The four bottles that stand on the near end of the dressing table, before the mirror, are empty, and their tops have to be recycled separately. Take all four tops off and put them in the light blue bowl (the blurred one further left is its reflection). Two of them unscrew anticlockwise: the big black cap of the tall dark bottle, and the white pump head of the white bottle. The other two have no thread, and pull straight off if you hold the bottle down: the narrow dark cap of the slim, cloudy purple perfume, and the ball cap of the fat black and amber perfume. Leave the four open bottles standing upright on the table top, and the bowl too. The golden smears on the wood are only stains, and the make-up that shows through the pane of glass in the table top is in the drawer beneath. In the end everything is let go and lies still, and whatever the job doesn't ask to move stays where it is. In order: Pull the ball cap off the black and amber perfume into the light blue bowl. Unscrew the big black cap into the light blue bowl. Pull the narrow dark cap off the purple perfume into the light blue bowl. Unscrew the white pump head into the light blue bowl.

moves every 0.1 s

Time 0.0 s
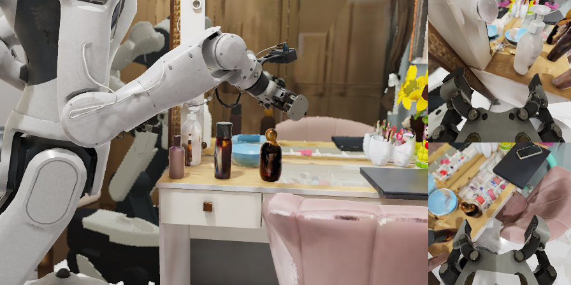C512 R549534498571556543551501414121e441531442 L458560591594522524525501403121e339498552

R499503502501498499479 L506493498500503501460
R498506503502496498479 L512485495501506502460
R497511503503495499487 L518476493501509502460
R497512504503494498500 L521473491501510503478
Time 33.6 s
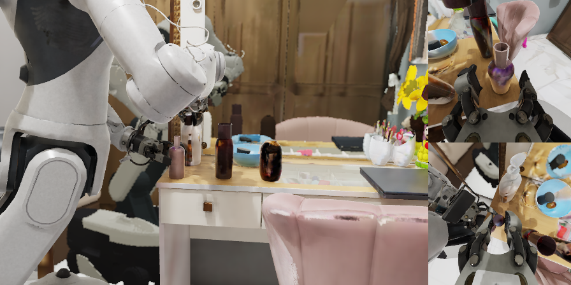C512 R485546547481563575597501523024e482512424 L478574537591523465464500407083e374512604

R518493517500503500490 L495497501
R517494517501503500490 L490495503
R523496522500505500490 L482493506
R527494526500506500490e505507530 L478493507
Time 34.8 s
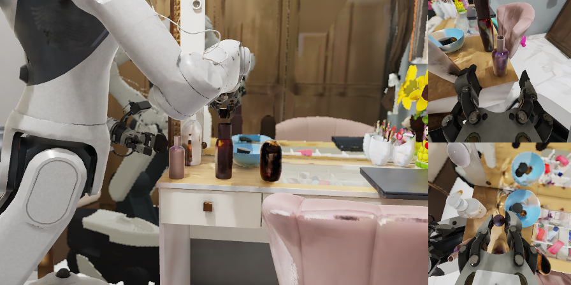C512 R511544570496565576600501504024e489514449 L464568542591523465464500407083e366502611

R515503517500504500490 L499498500
R514506516500504500490 L500498500
R520511521499505500490 L500498500
R524513524499505500490
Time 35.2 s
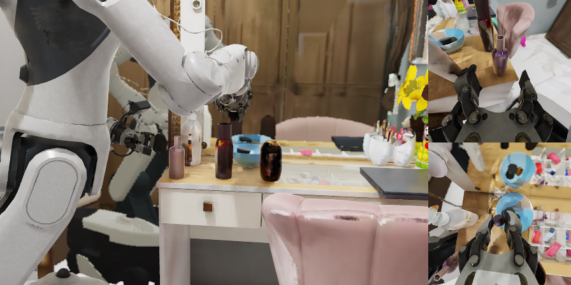C512 R520548577502565576600501496024e489513457 L463568543591523465464500407083e366502611

R513507517
R511512515499504500490e496500519
R516519518499506500490e494500524
R518522521500506501490
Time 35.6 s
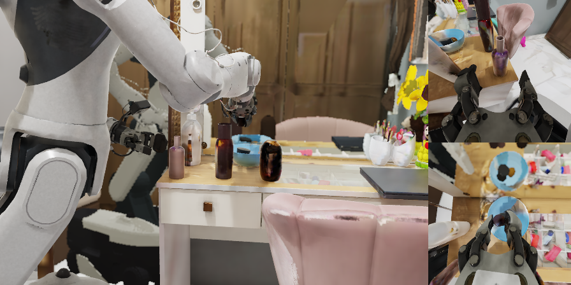C512 R527554584508566575599500489024e489513466 L463568542591522465464499407083e366502611

R511513514500503501490
R507517511499504500490
R509526513500505500490
R508531513499505501490
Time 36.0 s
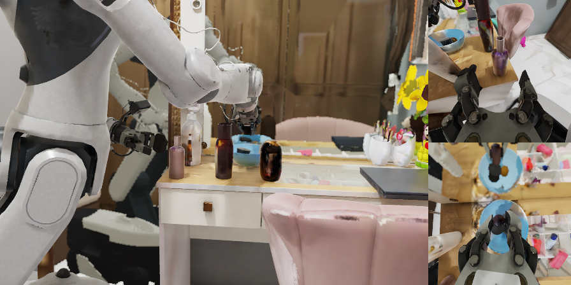C512 R532563588513566574598501482024e488511473 L463568542591522465464499407083e366502611

R505520508499504501490
R502515507
R502517506500501500490
R501518504499502500490
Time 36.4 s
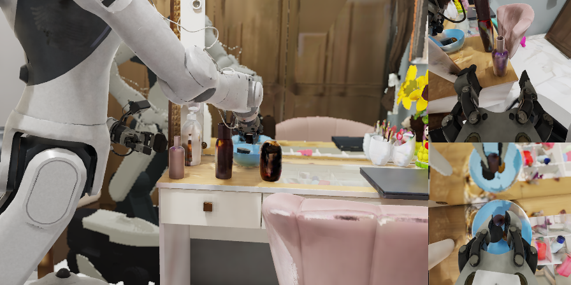C512 R534570590515567573598501478024e486510479 L463568543591522465464500407083e366502611

R499513504
R499510504
R500509503
R500507503499501500490
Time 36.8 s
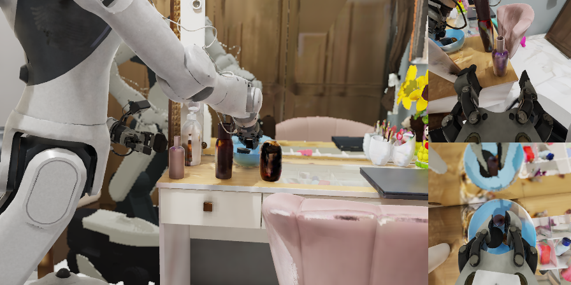C512 R534574591516567572597501477024e485509482 L463568543591522465464500407083e366502611

R499506502
R499506503
R500505502
R499504502500500500514
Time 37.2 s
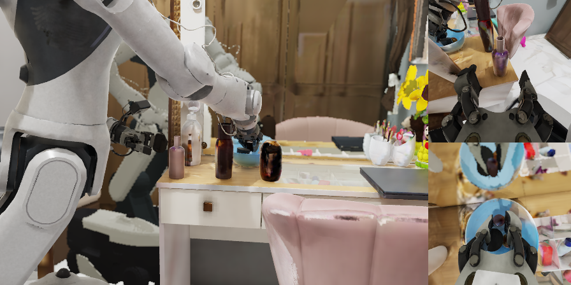C512 R534576592517567572597501476025e485509484 L463568543591522465464500407083e366502611

R498503502500500499514
R498502501500500500511
R498501501
R498501501
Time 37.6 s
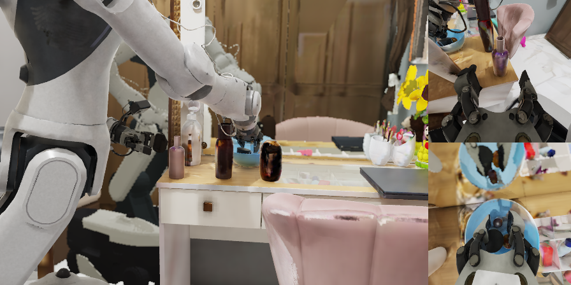C512 R534577592517567572597501476036e485509484 L463568543591522465464500407083e366502611

hold
hold
hold
hold
hold
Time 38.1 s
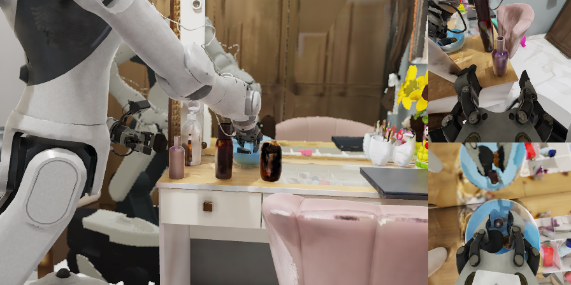C512 R534577592517567572597501476036e485509484 L463568543591522465464500407083e366502611

R499493498 L501501503500498499518
R499486496 L502502507500496499518
R499475493 L502504511500494499511
R496469489 L502504513500493497500
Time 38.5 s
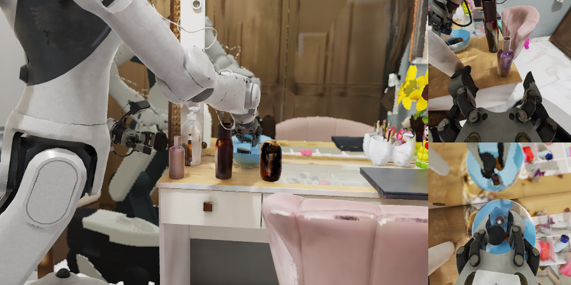C512 R533570591517568572597501476036e486511479 L464568546594520471470500405100e365503610

R496469490 L501505512500493498500
R492471489499500499527 L501506512500493499500
R489470487499501500527 L502505512500493498500
R486467488500501500516 L502506513500493497500
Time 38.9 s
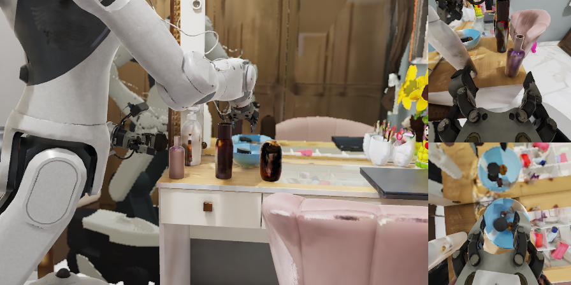C512 R528557586517569571597501475061e486513471 L465569551597516480480501402100e364505607

R492481491 L500504508500496499500
R489482492 L500504508500496499500
R483479487 L501504511500494498500
R479472487499500500500 L501506512500492498500
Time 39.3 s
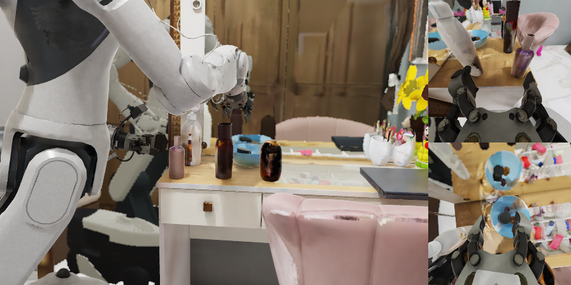C512 R522548582518569570597501475063e486515466 L466570555598513488488501401100e363506604

R488483492e495505495 L501505507500495499500
R486484492e494506495 L501505507500496499500
R477483488 L501504512500494498500
R473478488500500500500 L501505513500493498500
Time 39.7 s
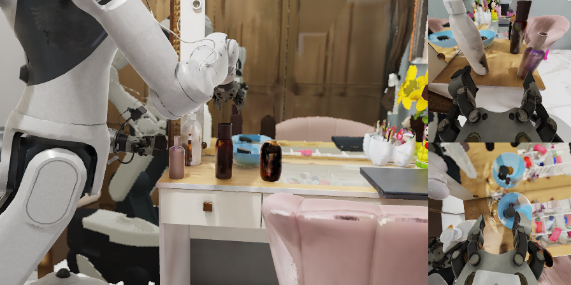C512 R515541578518570570597501474063e484517463 L466572559599510496496501400100e362508601

R484487492 L500504507500496499500
R481489492 L501504508500495499500
R474489487498501500500 L502505511500493498500
R468486487 L502506512500493498500
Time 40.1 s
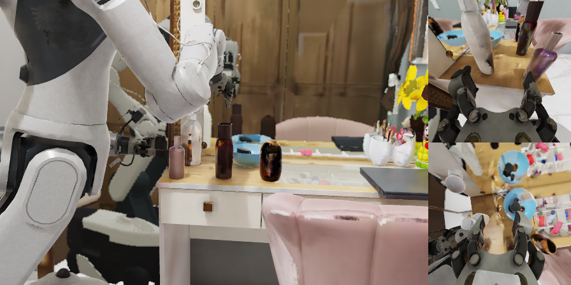C512 R506535574518571568596501473063e482519461 L467573563600507504504500400100e362510597

R480491493 L500504508500496499500
R479497492 L501504508500495499500
R471500489499501500500e499501491 L502505511500493498500
R466500489e501500491 L502505511500493498500
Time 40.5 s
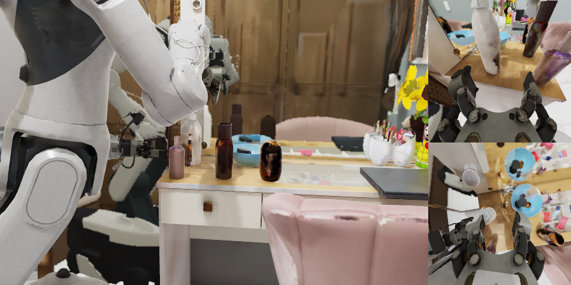C512 R495533571519571568596501472063e481520459 L468574567599504512512500401100e362512594

R479500492 L501504508501496499500
R485504494 L501503506500497499500
R485509495499500500500 L502503506500496499500
R484510496e502499496 L502503505500496499500
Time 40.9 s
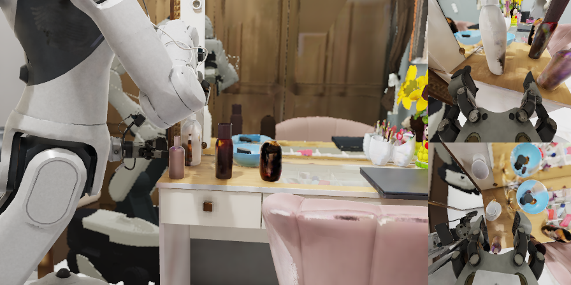C512 R488535570519571568596501473063e480521456 L469575570598502517517500401100e363514591

R487507497e505497496 L501502504
R491505497 L501502504500498500500
R493504497499500500500 L501502504
R494504497 L500502503500498500500
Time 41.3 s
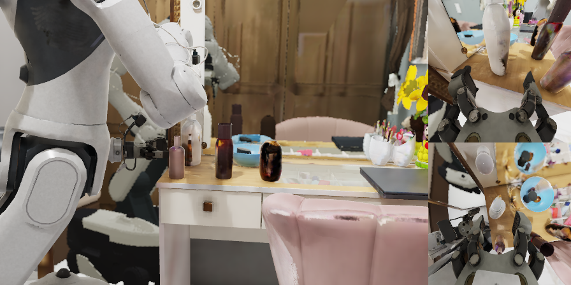C512 R485537569518572567596501473063e481520455 L469575571598502520520499402100e363515590

R494503498 L500502503e498502493
R493503498e506496498 L501502502500498500500
R493504498e508495498 L500502502
R497502498
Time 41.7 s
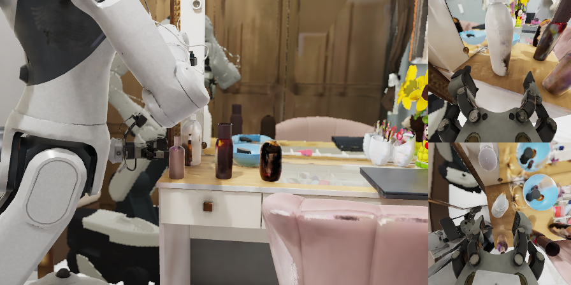C512 R482539568518572567596501473063e482519455 L469575572598502522522499402100e363515588

hold
hold
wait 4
R501503503 L506502502
R502505505 L511504504
